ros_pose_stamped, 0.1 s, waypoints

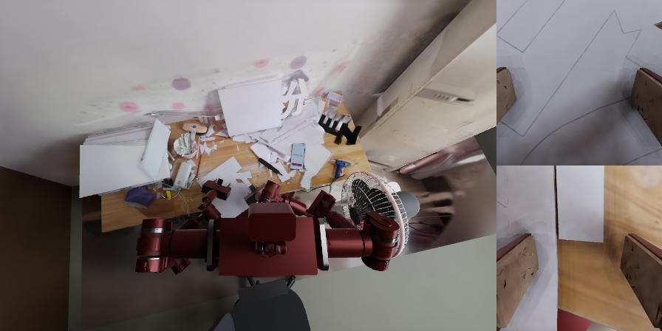R 259 30 20, 31 16 -94, 57 -82 5, 50. L 310 213 20, 53 -20 -82, -35 -94 0, 74. Camera 35 49 1277, 29 1 -96, -1 -100 -1
right_pose: {position: {x: 0.2592, y: 0.0299, z: 0.0198}, orientation: {x: -0.938, y: -0.298, z: -0.175, w: 0.031}}
right_gripper: {position: 0.0504}
left_pose: {position: {x: 0.3105, y: 0.2127, z: 0.0204}, orientation: {x: 0.940, y: -0.168, z: 0.292, w: 0.052}}
left_gripper: {position: 0.0740}

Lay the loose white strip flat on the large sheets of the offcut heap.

right_pose: {position: {x: 0.2554, y: 0.0270, z: 0.0274}, orientation: {x: -0.940, y: -0.295, z: -0.171, w: 0.029}}
right_gripper: {position: 0.0506}
left_pose: {position: {x: 0.3104, y: 0.2128, z: 0.0205}, orientation: {x: 0.941, y: -0.168, z: 0.288, w: 0.050}}
